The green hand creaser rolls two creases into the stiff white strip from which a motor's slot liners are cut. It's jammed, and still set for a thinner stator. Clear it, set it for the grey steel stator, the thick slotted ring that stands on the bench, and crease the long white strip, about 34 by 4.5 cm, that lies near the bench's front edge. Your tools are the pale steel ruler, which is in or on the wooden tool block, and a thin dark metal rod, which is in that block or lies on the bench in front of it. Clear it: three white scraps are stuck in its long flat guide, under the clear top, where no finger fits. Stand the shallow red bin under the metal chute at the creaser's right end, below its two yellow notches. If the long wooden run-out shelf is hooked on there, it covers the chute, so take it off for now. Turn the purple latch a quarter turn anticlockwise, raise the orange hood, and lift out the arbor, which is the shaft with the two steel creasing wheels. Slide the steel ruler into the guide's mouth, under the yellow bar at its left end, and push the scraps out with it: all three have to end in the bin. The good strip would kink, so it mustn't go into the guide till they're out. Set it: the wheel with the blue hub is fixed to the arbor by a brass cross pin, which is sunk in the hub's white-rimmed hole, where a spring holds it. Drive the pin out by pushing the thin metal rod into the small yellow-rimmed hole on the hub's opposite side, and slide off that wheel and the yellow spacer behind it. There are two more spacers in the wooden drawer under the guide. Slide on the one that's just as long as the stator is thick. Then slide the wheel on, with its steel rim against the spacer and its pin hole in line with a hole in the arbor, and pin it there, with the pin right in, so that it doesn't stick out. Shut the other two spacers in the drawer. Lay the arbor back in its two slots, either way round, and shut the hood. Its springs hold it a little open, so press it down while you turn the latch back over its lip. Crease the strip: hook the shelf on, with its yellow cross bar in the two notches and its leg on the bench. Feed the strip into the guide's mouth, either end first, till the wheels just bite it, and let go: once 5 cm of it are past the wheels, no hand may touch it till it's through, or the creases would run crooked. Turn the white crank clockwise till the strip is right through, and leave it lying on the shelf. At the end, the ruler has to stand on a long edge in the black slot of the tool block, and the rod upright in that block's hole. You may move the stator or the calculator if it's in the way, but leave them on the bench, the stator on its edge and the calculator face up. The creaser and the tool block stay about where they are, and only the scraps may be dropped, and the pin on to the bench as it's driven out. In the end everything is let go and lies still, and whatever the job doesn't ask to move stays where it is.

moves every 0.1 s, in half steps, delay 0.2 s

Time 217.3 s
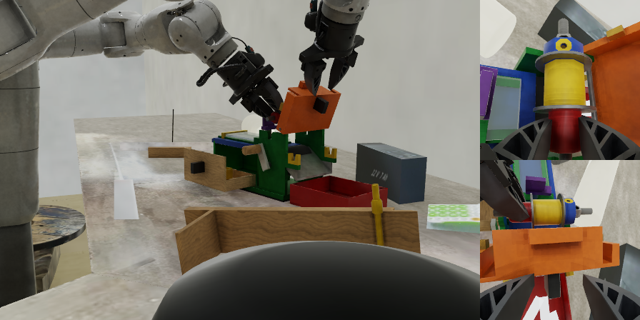C511 R542517510491583555583476551044e475464448 L523534526567574500555450433026e425486586

hold
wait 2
L500506500
L500510502
L498512502502500498490
L498512504
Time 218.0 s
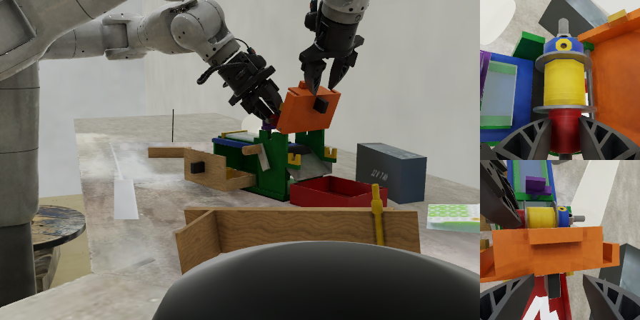C511 R542517510491583555583476551044e475464448 L523535524565576499556450434026e427488584

L498510502
L500510502
L500510502
L498510502
L498510502
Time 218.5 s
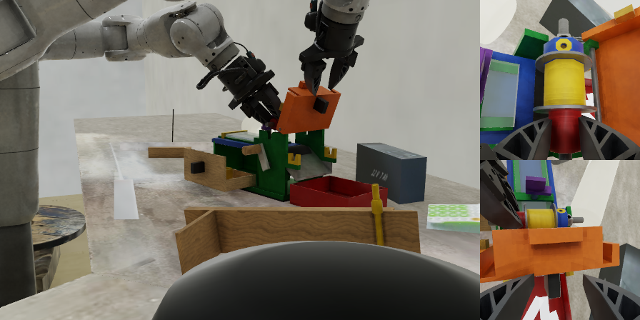C511 R542517510491583555583476551044e475464448 L523537524566575500556450433026e427489584

L500510500
L500510500
L500510500
L500510500
L500510500
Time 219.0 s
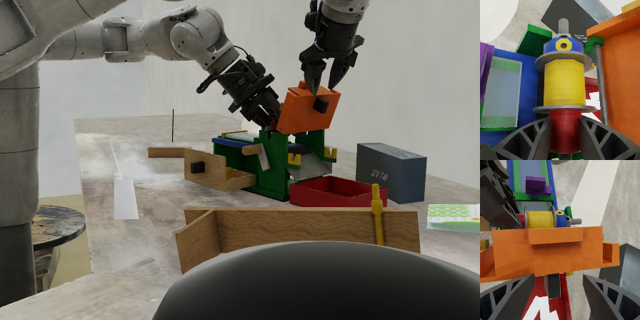C511 R542517510491583555583476551044e475464448 L523539524566575500556451433026e427490584

L500510500
L500508500
L500506500
hold
hold
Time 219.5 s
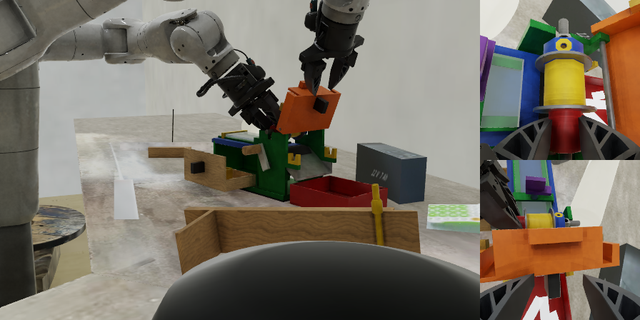C511 R542517510491583555583476551044e475464448 L523541524566575500556451433026e427490584

hold
hold
hold
L500500500500498500514
L500500500500498500509
L498500500500500500506
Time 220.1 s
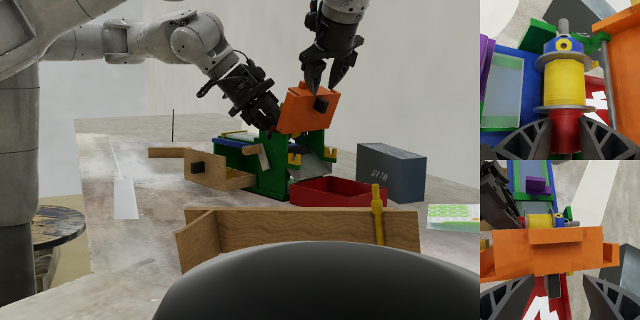C511 R542517510491583555583476551044e475464448 L523541524566575500556450434027e427490584

hold
hold
hold
L478464499
L458426501
L462408501500500498464
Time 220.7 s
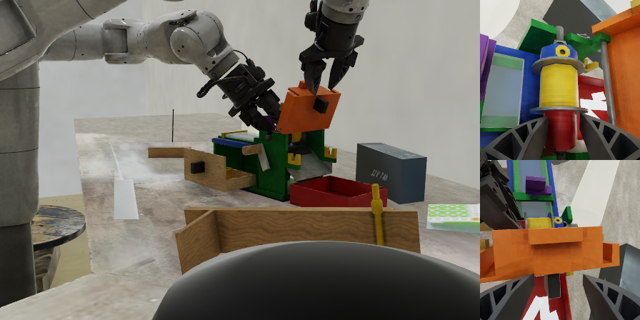C511 R542517510491583555583476551044e475464448 L522540524566575500557451434035e427490585

L468416502500500498464
L482452501500500500479
L494480502
hold
hold
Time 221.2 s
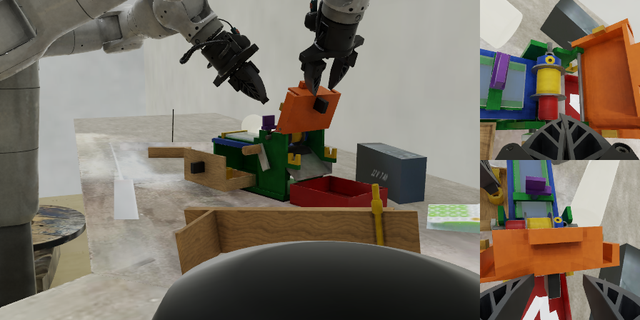C511 R542517510491583555583476551044e475464448 L515524524566575500556450434000e423482588

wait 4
L486510499506506502500e496496502
L448540499522518507500e487486511
L400580507539532515500e473476522
L363604519546542523500e464468528
L348606532544542527500e458468531
L358590538538536526500e462472525
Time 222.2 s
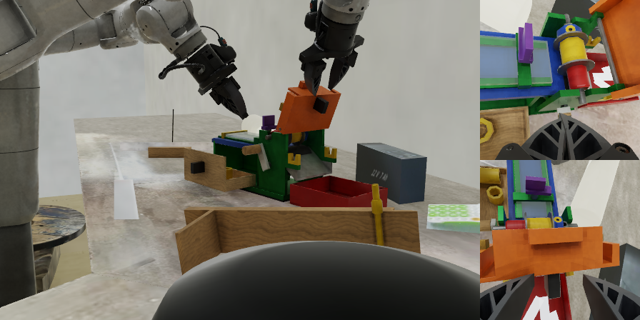C511 R542517510491583555583476551044e475464448 L500535525560580504547468417000e420480590

L404558528523524516500e473482516
L461522515509508507500e486492507
L492504505
hold
hold
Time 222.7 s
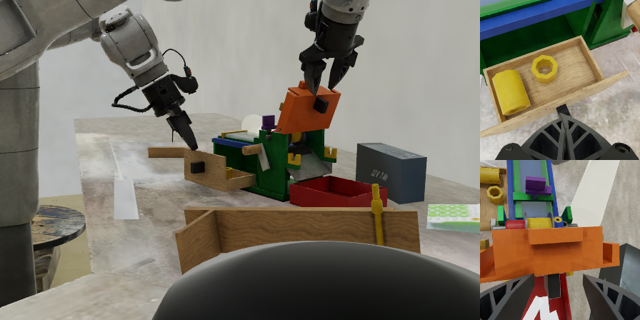C511 R542517510491583555583476551044e475464448 L476551531549587510530494405000e413475595

hold
L489516517504500502500e492504507
L463546549509498509500e477512520
L450558555507496514500e472516524
L468534532503496510500e483510515
L491510509
hold
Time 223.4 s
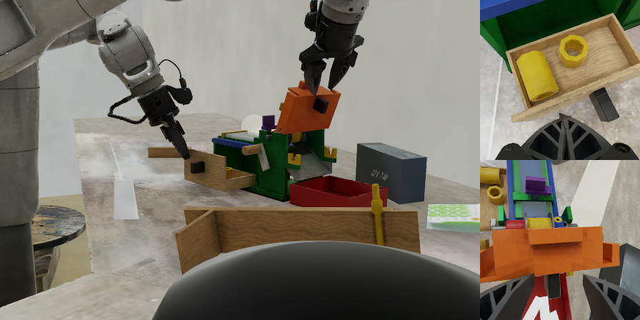C511 R542517510491583555583476551044e475464448 L470557538544589514532500405000e410476598

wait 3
L509502507
L517500515
L521500521
L521500521e494484500
L523500520e496482498
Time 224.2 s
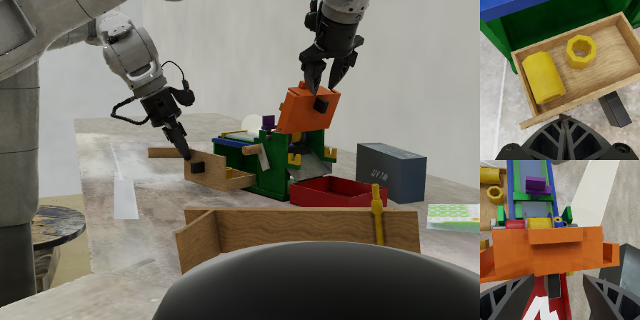C511 R542517510491583555583476551044e475464448 L472558540543589514531500405000e409477599

L526498522
L525498520
L523498520
L524498522502500498500
L526498522
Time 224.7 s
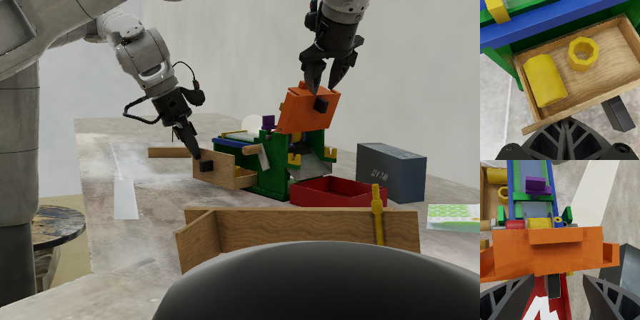C511 R542517510491583555583476551044e475464448 L477558545543589514531500405000e408475599

L526498522
L524498522
L524498522
L524500522
L524500522
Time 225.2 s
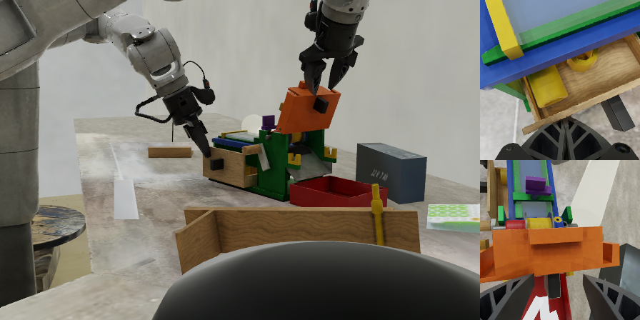C511 R542517510491583555583476551044e475464448 L483558550543589514531500405000e407475599

L523500520
L524500522
L523500520
L513500513
L504500504
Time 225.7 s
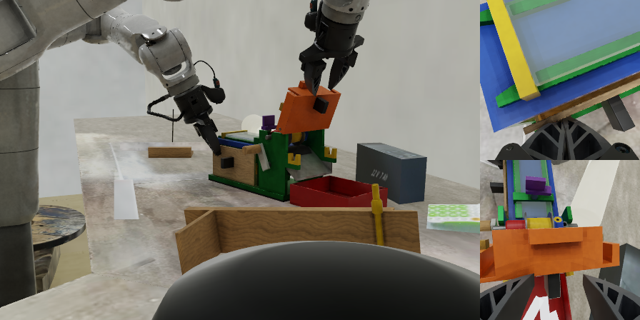C511 R542517510491583555583476551044e475464448 L488558555543589515531500405000e407475600

L496472502500500498525
L490444499500500498525
L488424495500500496540
L488424495502500496528
L494454498502500498515
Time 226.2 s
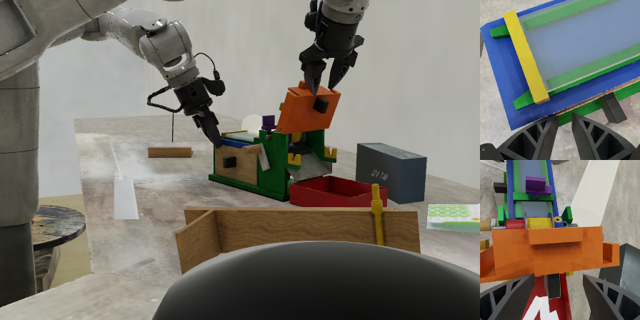C511 R542517510491583555583476551044e475464448 L487551555543589514531500405028e405473600

L502482498
hold
hold
R498512502500500500494
R498524504500502500494
R496530504500502500490
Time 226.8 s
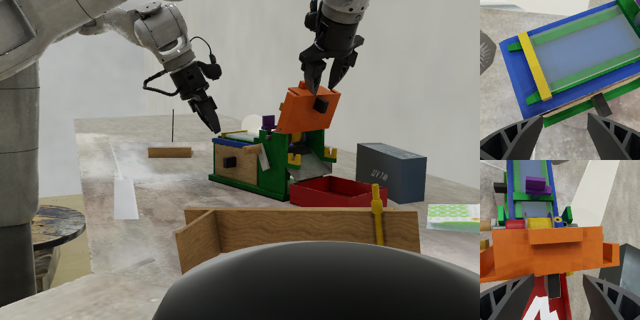C511 R542517511491583555583476550043e475464448 L486544555544588515531500405048e403470600

R498528502500500500493
R498528502
R498532502
R498528502
R498514500500500500494
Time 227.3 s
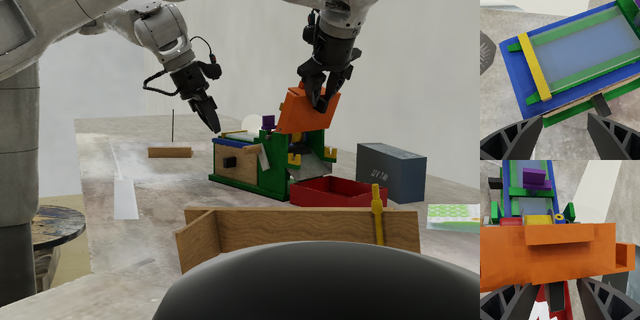C511 R542524512491583555583475550033e475464447 L486544555544588515531500405048e403470600

R500506498500500500494
R500500496500500500488
R502500496500502500488
R502500498500502500488
R502500498500500500490
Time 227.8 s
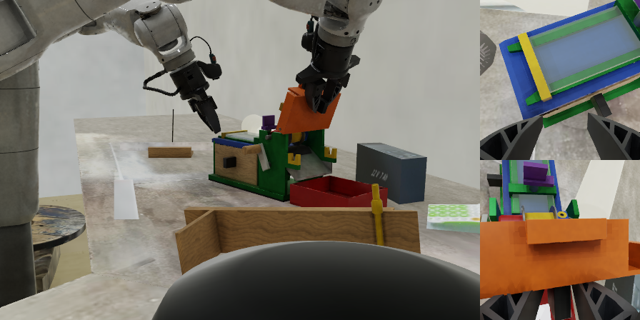C511 R542527513491583555583476550021e475465447 L486544555544588515531500405048e403470600

R502500498500500500494
R502500498500500500494
R496492504502500502494
R491486509504500502504
R483478519506500506500
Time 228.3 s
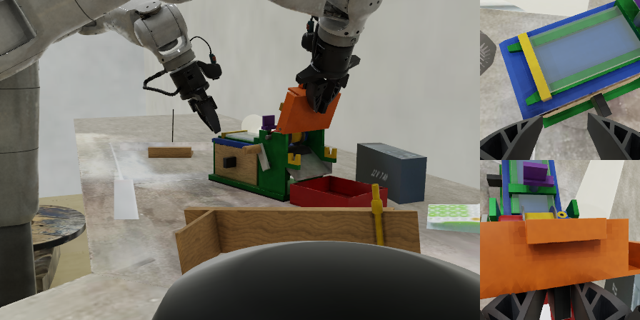C511 R541527513491583555583476550019e475464447 L486544555544588515532500405048e403470600

R480476523507500508500
R478480526506500506500
R478484528508498505500
R476486528508498505500
R476492528508498505500
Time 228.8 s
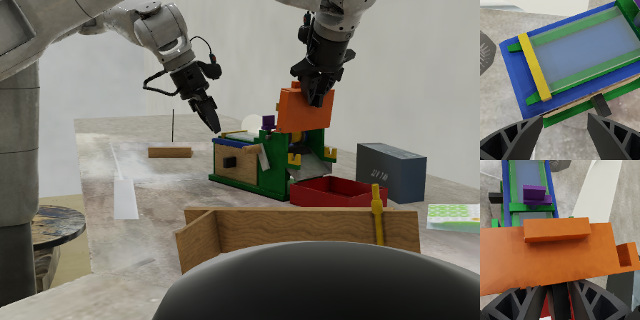C511 R538523517489580559585477548019e475463446 L486544555544588515532500405048e403470600

R474496530508498505500
R472498534509498507500
R474498530507498508500
R500500500500500500500
R500500500500500500500
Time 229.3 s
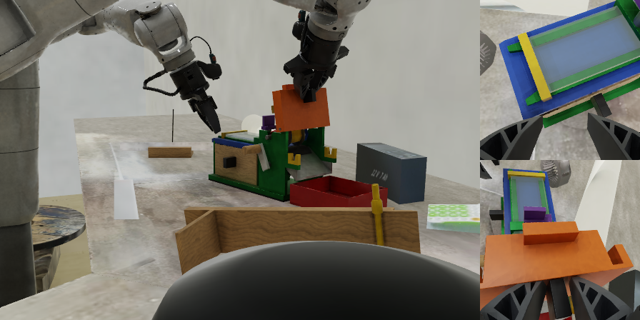C511 R535521521487577562585477547020e474462445 L486544555544588515532500405048e403470600

R504500496
R504500496
R504500496
R496502504500500502500
R489502513502500504500
R481504521504500504500
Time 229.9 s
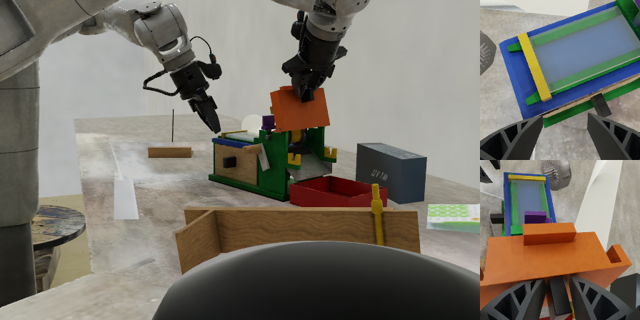C511 R535521521486577563585477547020e474462445 L486544555544588515532500405048e403470600

R476506528506498506500
R474508530507498508500
R476510528506498506500
R478512528506498506500
R480514523506498506500
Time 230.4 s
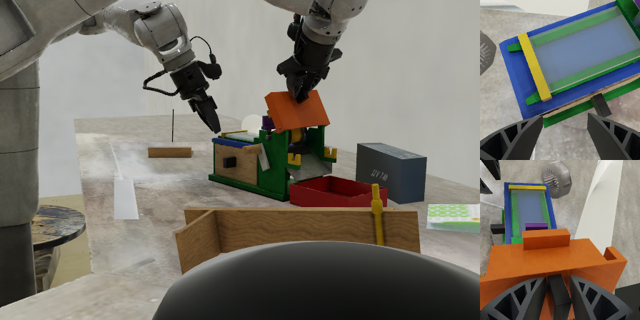C511 R531521525484574565586478546019e474462445 L486544555544588515532500405048e403470600

R487508517504500504500
R489510515504500504500
R487512517506500504500
R487512517506500504500
R489510515
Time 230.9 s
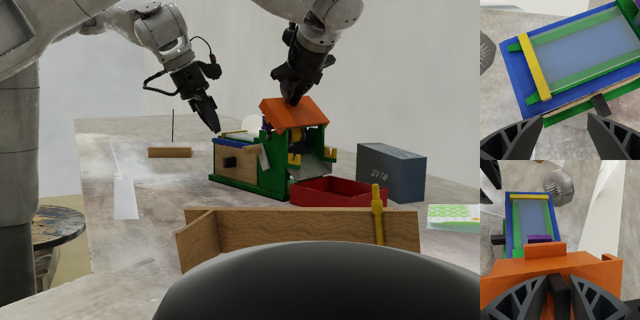C511 R528524529481571568587479546019e474463445 L486544555544588515532500405048e403470600

R489512515504500504500
R487514515504498504500
R491510513
R491510511502500504500
R491510511
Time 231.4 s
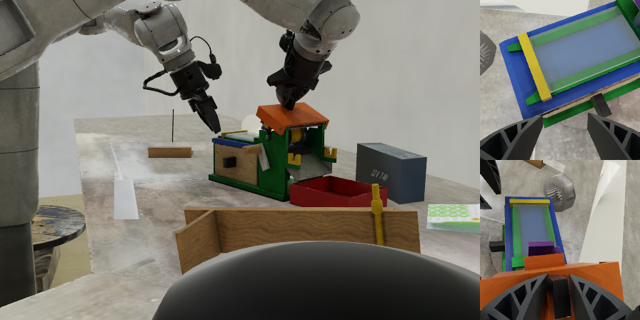C511 R527526531480569570587480545019e475464444 L486544555544588515532500405048e403470600

R491512511504500504500
R491510511
R493510511
R493506509
R493508509
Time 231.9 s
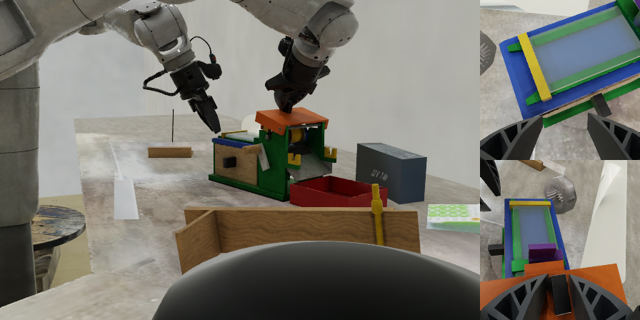C511 R526528532479567571587480545019e475465444 L486544555544588515532500405048e403470600

R495508508502500502500
R495508508
R494508506504500502500
R494508506
R494508506
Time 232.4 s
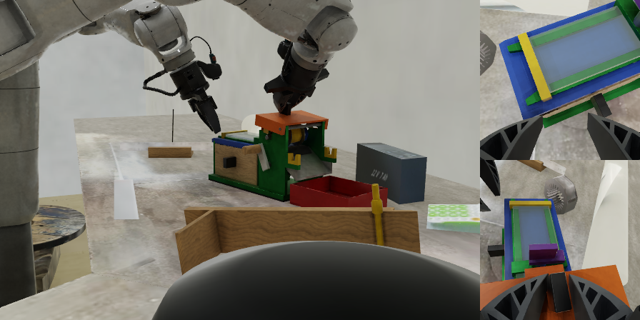C511 R525529533479567571587481544019e476465445 L486544555544588515532500405049e403470600

R494508506
R494510506
R496510506502498502500
R496510506
R494510506
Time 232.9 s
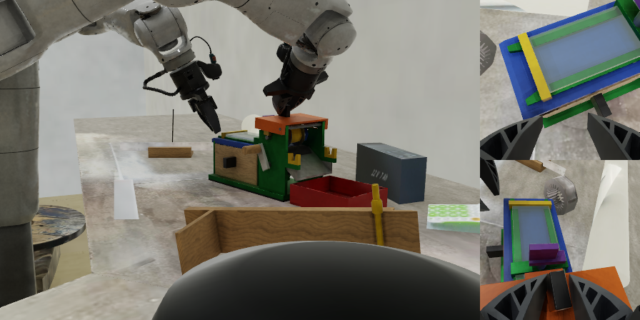C511 R525530533478566572587480544019e476466444 L486544555544588515532500405049e403470600

R494510506
R496508506
R496506504
R496506504
R496506504
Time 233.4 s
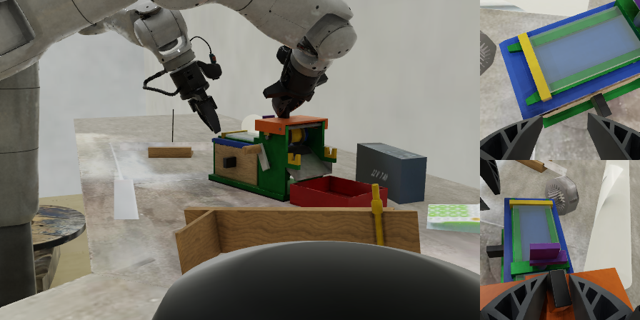C511 R524531534478566572587480545019e476467444 L486544555544588515532500405049e404469599

R496506504
R496506504
R496506504
R496506504
R496506504 L514492497500498498500e510494493
R496504504 L545476485504492494500e538482471
R496504504 L578456465505484488500e566468443
R496506504 L592444444507484484500e579460423
R496506504 L582446438507486485500e571464419
R496504504 L553462452505490490500e546476441
R496504504 L522482476502498496500e520490473
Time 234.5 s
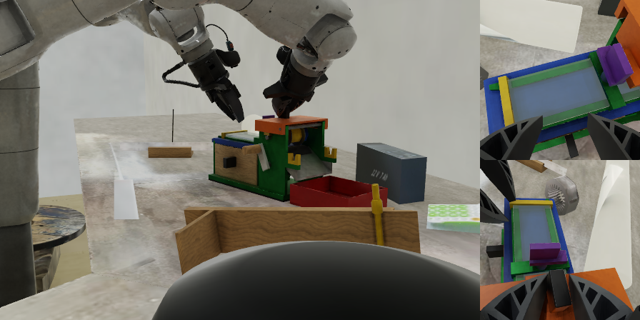C511 R524531534478565572587480545019e476467444 L501535548549584523543500410049e414464590

R496504504 L506496494
R496506504
R496504504
R496504504
R496504504
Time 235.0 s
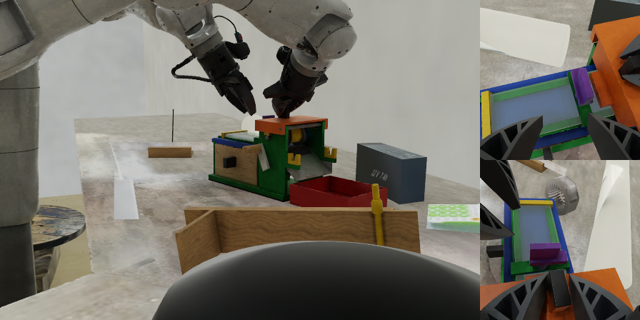C511 R524531534478565572587480545019e476467444 L506532544551582526545500411049e420461582

R496504504
R496506504
R496504504
R496504504 L512498497502492496500e513498485
R496504504 L538496491505476492500e539496449
R496504504 L549496481509466489500e555496418
R496504504 L538500475507472491500e547498427
R496504504 L515502485504490496500e522500462
R496504504 L502504498
R496504504
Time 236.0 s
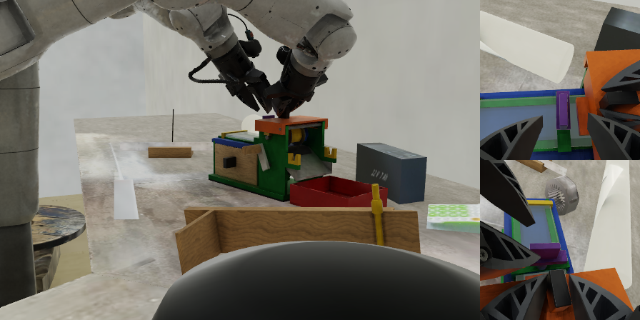C511 R524531534478565572587480545019e476467444 L514530540551577539561499421049e428461571

R496504504
R496504504
R496504504
R496504504
R496504504
R496504504
R496506504 L506508506500500500477
R496506504 L513518511500500500477
R496506504 L513526515500498502487
R496508504 L513526513
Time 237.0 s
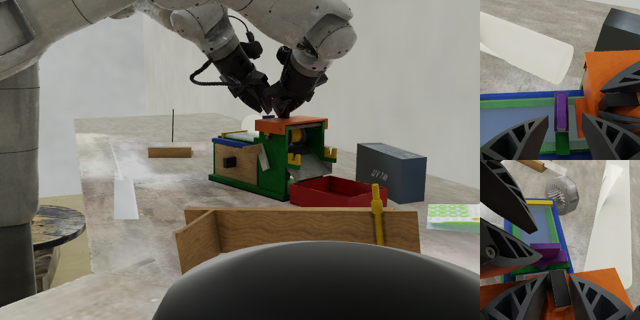C511 R524531534478565572587480545019e476467444 L515532541551576539562499421033e428461570

R496508504 L513526511e511530507
R496508504 L509520509e507528510
R496508504 L500514502500500500473
R496506504 L500504500500500500473
R496506504 L500502500500500500487
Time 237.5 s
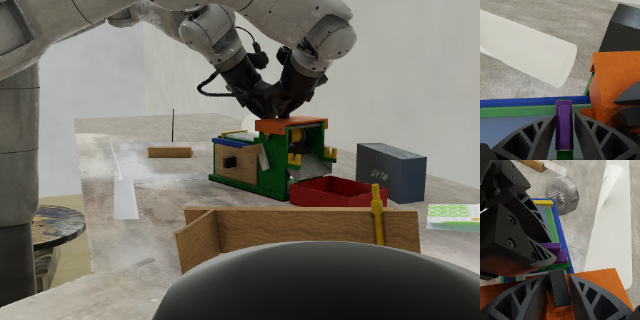C511 R524532534478565572587480545019e476467445 L518537544551576540562500422020e430466571

R496506504 L500502500500500500492
R496506504 L500502500500500500492
R496506504 L500502500500500500492
R496506504 L500502498498516502492
R496506504 L500502498498530504492
R496506504 L500502498498534504492
R496506504 L500502498498534504492
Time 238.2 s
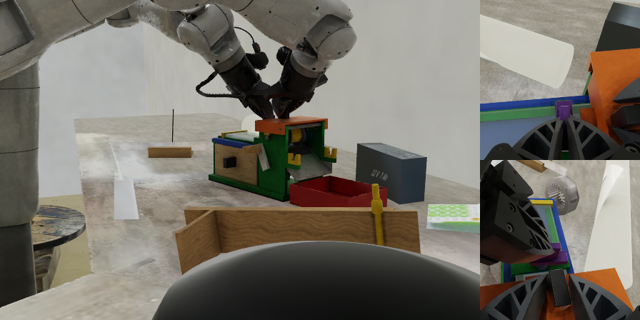C511 R524532534478565572587480545019e476467445 L518537544553577536556500417008e429466573

R496506504 L500502498498536504492
R496506504 L500502498498534504492e475512540
R496506504 L500502498498534504492e476514536
R496506504 L500502498496534504492
R496506504 L500502498496534504492
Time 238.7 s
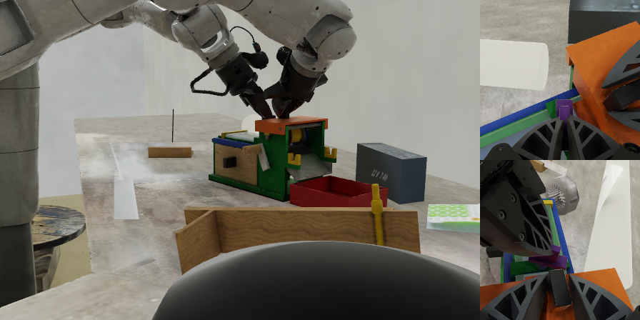C511 R524532534478565572587480545019e476467445 L518537543559579518527502404008e422466583

R496506504 L500502498496534504492
R496506504 L500502498498534504492
R496506504 L498502498498532504492
R496506504 L498502498498532504492
R496506504 L498502500500534506492
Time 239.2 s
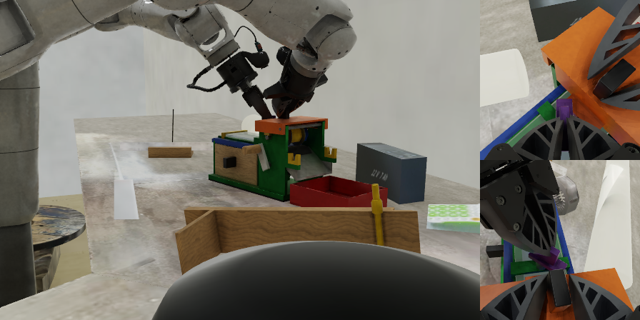C511 R524532534478565572587480545019e476467445 L519537543559581498495501400008e417468589

R496506504 L498502500500534506492
R496506504 L498502500500532504492
R496506504 L498502500502534504492
R496506504 L498502500502534504492e503480488
R496506504 L498502500502532506492e507470480
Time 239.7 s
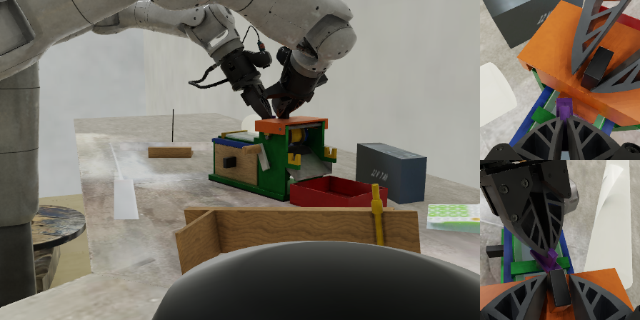C511 R524532534478565572587480545019e476467445 L518537542552583481464501407008e415469592

R496506504 L498502500504534506492
R496506504 L498502500504534504492
R496506504 L498502500502534504492
R496506504 L498502500502534506492e522482468
R496506504 L498502500504532506492e526484464
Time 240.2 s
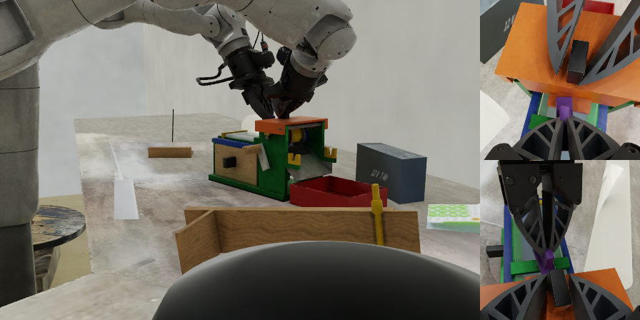C511 R524532534478565572587480545019e476467445 L518537542541585467436501423008e417466588

R496506504 L500502500504518504517
R496506504 L500502500502504502517
R496506504 L500502500500500500513
R496506504 L502500502
R496506504
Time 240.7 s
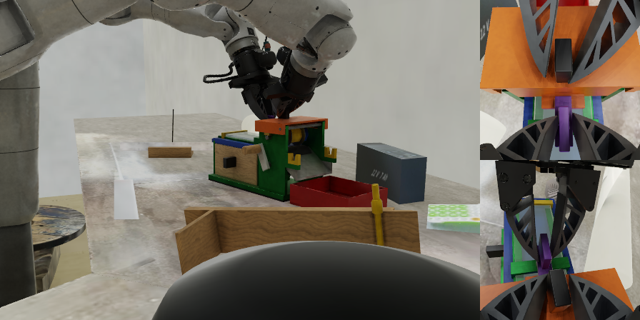C511 R524532534478565572587480545019e476467445 L518537542532587462423500436023e421464583

R496506504
R496506504
R496506504 L496490504500500500521
R496506504 L493482509500500500521
R496506504 L493474513500498500511
R496506504 L493476513
R496506504 L493478511
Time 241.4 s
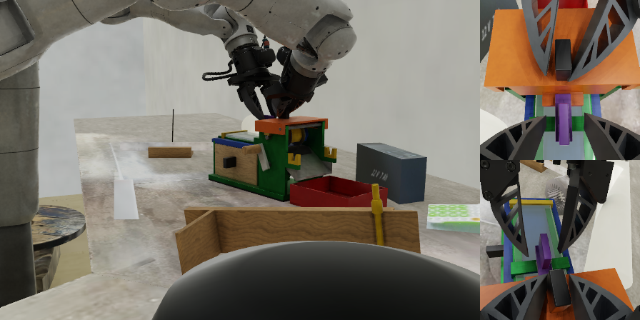C511 R524532534478565572587480545019e476467445 L517535543532586462423500436043e420463584

R496506504 L493482509
R496506504 L494486506
R496506504 L496486506500500500521
R496506504 L496488506500500500521
R496506504 L497486508500500498512
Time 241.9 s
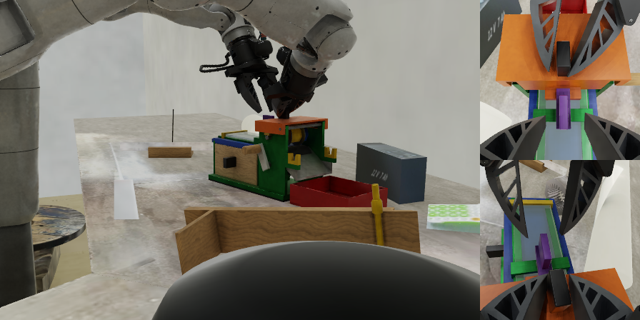C511 R524532534478565572587480545019e476467445 L516531544532586462424500435048e418461585

R496506504 L497488508
R496506504 L496488506
R496506504 L496490504
R496506504 L496490504
R496506504 L496492504
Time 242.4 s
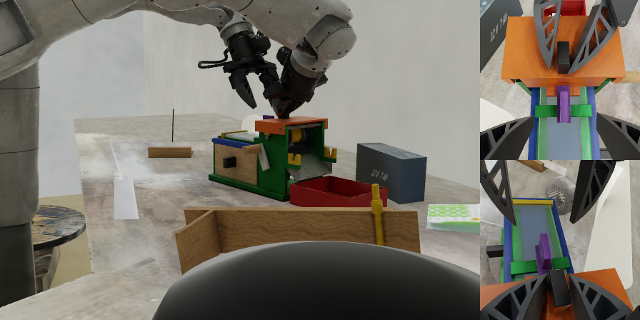C511 R524532534478565572587480545019e476467445 L515528546533586461423500436064e416460585

R496506504 L498492504
R496506504 L498492504
R496506504 L498492504
R496506504 L498492506
R496506504 L498492506
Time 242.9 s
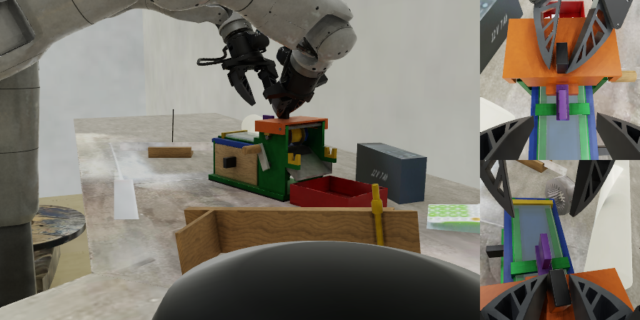C511 R524532534478565572587480545019e476467445 L514527546533586461423500436064e415459586

R496506504 L498492504
R496506504 L498492504
R496506504 L498494504
R496506504 L496494504
R496506504 L496494504
